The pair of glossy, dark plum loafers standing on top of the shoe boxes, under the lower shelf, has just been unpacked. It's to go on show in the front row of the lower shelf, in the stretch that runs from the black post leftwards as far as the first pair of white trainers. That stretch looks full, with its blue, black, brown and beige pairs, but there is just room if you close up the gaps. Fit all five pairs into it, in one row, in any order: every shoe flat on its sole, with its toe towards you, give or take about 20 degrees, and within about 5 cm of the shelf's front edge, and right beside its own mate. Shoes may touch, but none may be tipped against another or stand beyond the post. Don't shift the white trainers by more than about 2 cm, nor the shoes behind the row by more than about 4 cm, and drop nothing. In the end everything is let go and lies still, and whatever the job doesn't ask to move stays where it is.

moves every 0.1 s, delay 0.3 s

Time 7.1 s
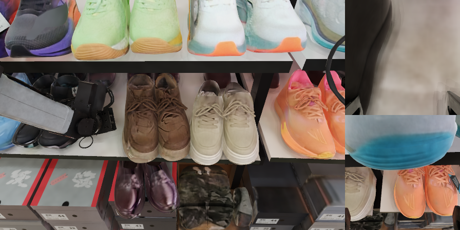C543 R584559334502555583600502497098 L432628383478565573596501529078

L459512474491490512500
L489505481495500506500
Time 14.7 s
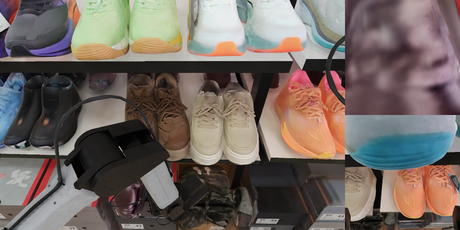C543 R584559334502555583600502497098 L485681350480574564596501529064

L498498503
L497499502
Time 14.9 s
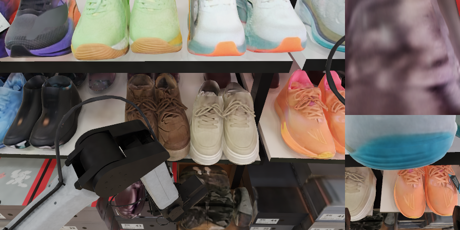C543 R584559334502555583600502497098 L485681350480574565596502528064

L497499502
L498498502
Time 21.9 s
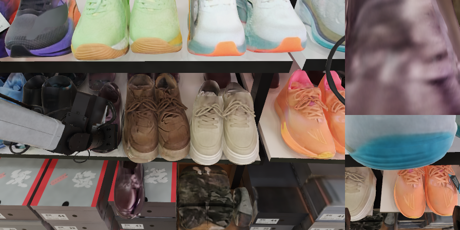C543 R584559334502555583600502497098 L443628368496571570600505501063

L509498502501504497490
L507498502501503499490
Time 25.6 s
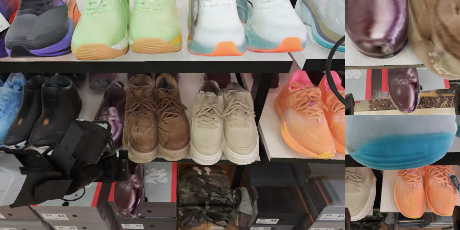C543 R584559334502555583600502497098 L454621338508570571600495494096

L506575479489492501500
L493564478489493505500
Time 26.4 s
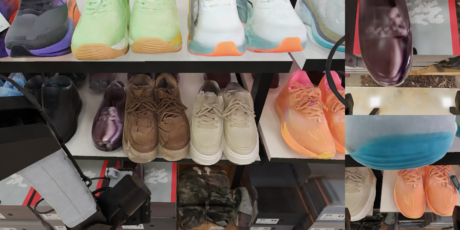C543 R584559334502555583600502497098 L463655328505580559600494500097

L475516484493497510500
L476515485493498510500
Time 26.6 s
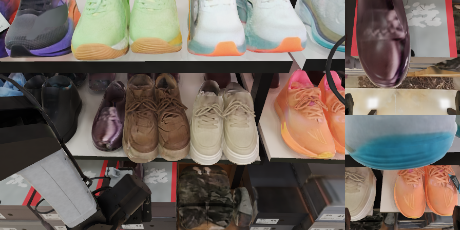C543 R584559334502555583600502497098 L464654329506580560600492500097

L479512487494498508500
L484508490496499506500
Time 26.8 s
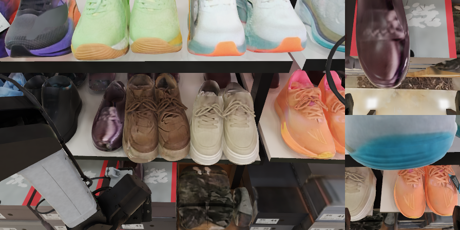C543 R584559334502555583600502497098 L464655328505580560600493500097

L490504494498499504500
L495502498
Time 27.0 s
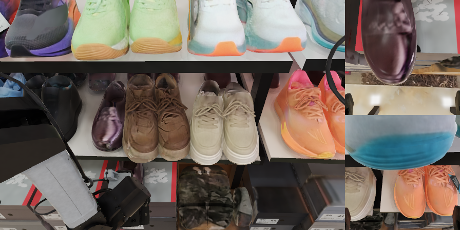C543 R584559334502555583600502497098 L461657327502582557600496502097

hold
hold
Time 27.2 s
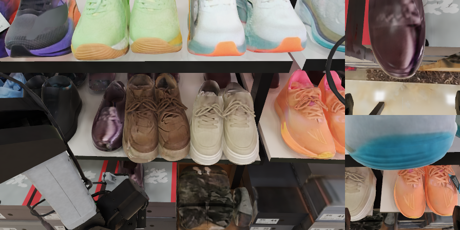C543 R584559334502555583600502497098 L459658325499583556600499502097

hold
hold
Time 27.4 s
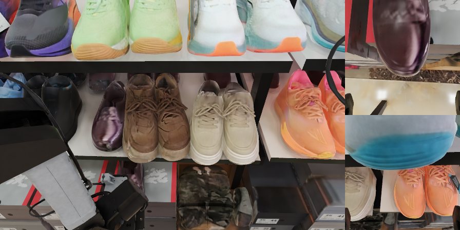C543 R584559334502555583600502497098 L458658325498583555600501503097

L508504516505500497500
L514508532510499494500
L514521545512499494500
L513527554514498495500
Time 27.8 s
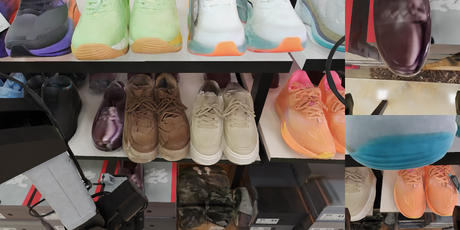C543 R584559334502555583600502497098 L458659325497583555600501503097

L511529554513499496500
L509527551511501497500
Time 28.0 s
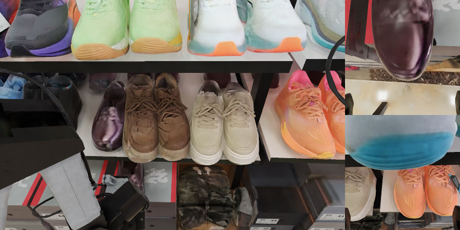C543 R584559334502555583600502497098 L458663327497582556600501504097

L507518550510502498500
L505514548509503499500
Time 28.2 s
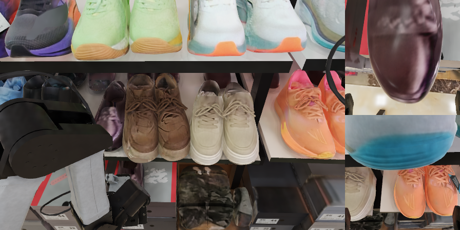C543 R584559334502555583600502497098 L457670334495580559600501507097

L503509537506503499500
L502508527503503500500
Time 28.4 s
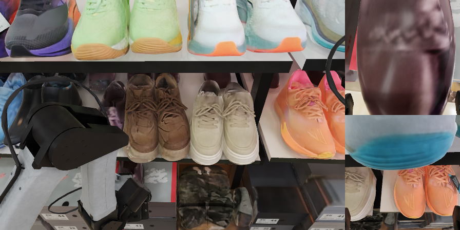C543 R584559334502555583600502497098 L457676340494578562600501508097

L503504515502503500460
L506502509501503499460
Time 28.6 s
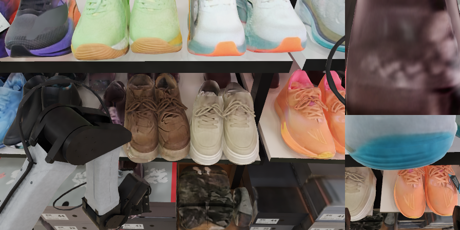C543 R584559334502555583600502497098 L457679347493576565600501510097

L506501505501503499460
L505500504500503499460
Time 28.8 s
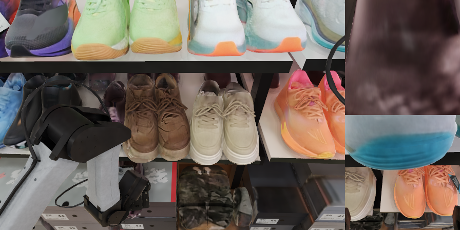C543 R584559334502555583600502497098 L456680351492575566599502510088

L505500504500503499460
L505500504501503499460
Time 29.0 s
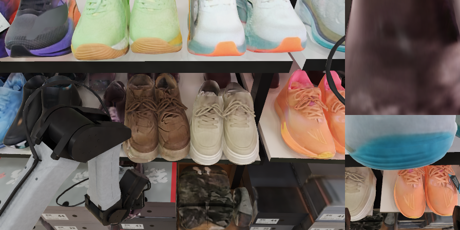C543 R584559334502555583600502497098 L456680352492575566600502510064

L505500504501503499460
L505500504500503499490
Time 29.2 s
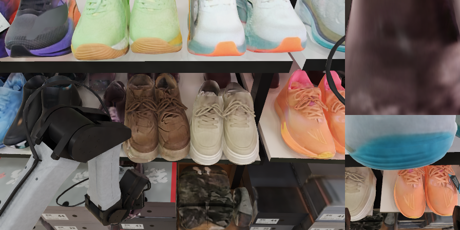C543 R584559334502555583600502497098 L456680352492575566600502510063

L505499503
L505499503
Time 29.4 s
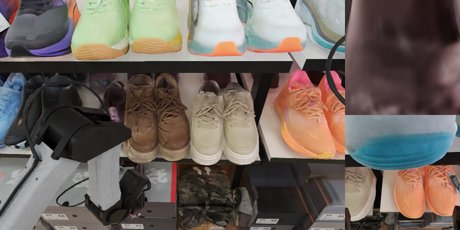C543 R584559334502555583600502497098 L456681352492575566600502509063

L504500503
L504500503
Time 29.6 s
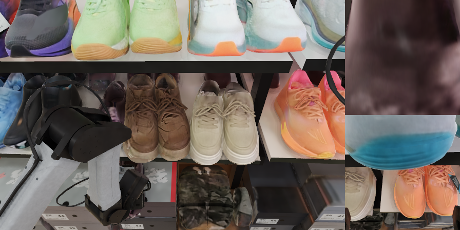C543 R584559334502555583600502497098 L456681352492575566600503508063

L507487495503500496490
L510474487506498494490
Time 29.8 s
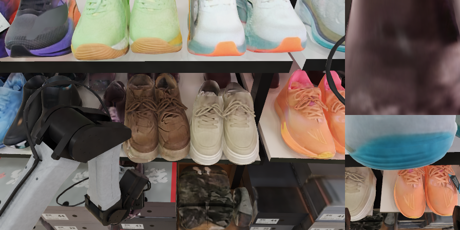C543 R584559334502555583600502497098 L456681352493575566600503508063

L510467468503499494490
L509461455501501495490
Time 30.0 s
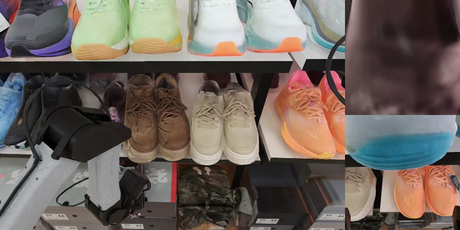C543 R584559334502555583600502497098 L456681352493575566600503508063

L504458451501501495490
L500456456503500493490
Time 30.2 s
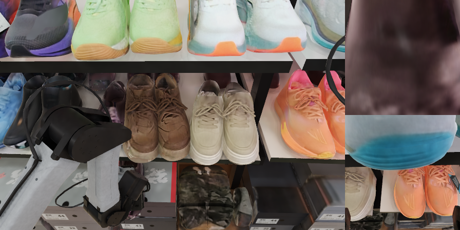C543 R584559334502555583600502497098 L456679349494575566600502507063

L490457455503498495490
L481461451502496498490
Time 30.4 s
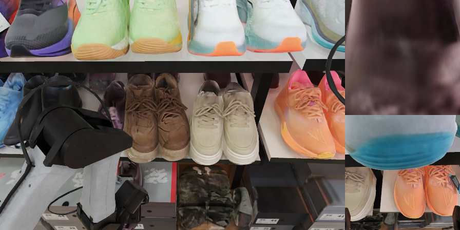C543 R584559334502555583600502497098 L456677337495579562600505502063

L474461449502494502490
L467460450504492506490
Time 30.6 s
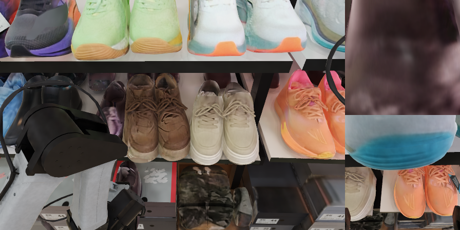C543 R584559334502555583600502497098 L455671328498580559600504498063

L469450463508492507490
L470443475510493508490
